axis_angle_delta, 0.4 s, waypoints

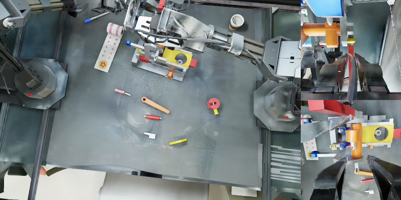R 121 15 230, 25 1 -97, -23 -97 -7, 33. L 201 13 246, -19 -98 2, 98 -19 1, 9. Camera -196 22 919, 19 1 -98, 9 -100 1

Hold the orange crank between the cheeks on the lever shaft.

right position: 0.2 -0.1 -0.1; rotation: -0.89 0.06 -0.45 0.5; gripper: 3.3
left position: 0.2 0.7 -0.2; rotation: -0.96 0.27 -0.04 8.4; gripper: 0.3
